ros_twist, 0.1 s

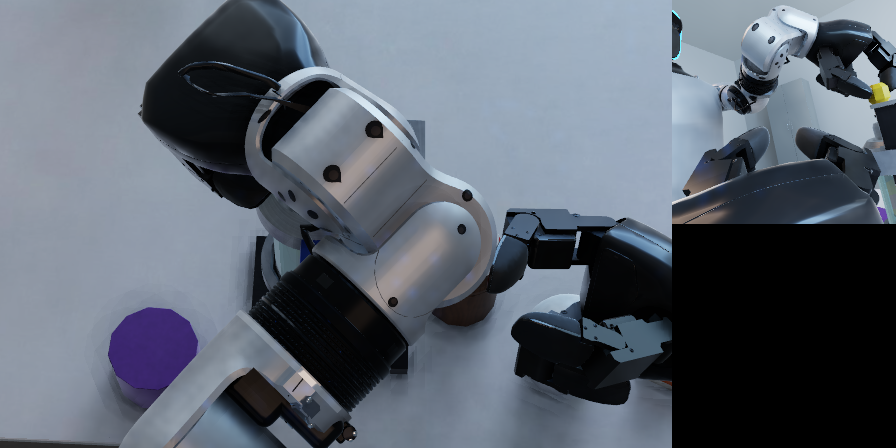R 297 -87 208, -32 85 42, 88 43 -21, 23, tips -14 60 126, -14 92 123, -50 35 57. L 387 20 243, 24 -28 -93, 81 59 4, 24, tips 5 64 125, 7 95 131, 44 38 56. Camera 4 -1 863, 46 1 -89, 2 -100 0

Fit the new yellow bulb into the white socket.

right_twist: {linear: {x: 0.000, y: 0.000, z: 0.000}, angular: {x: 0.00, y: 0.00, z: 0.00}}
right_gripper: {position: 0.030}
right_thumb: {thumb_x: 0.000, thumb_y: 0.000, thumb_z: 0.000}
right_index: {index_x: 0.000, index_y: 0.000, index_z: 0.000}
right_middle: {middle_x: 0.000, middle_y: 0.000, middle_z: 0.000}
left_twist: {linear: {x: 0.000, y: 0.001, z: -0.029}, angular: {x: -0.02, y: 0.02, z: 0.00}}
left_gripper: {position: 0.000}
left_thumb: {thumb_x: 0.000, thumb_y: 0.000, thumb_z: 0.000}
left_index: {index_x: 0.000, index_y: 0.000, index_z: 0.000}
left_middle: {middle_x: 0.000, middle_y: 0.000, middle_z: 0.000}
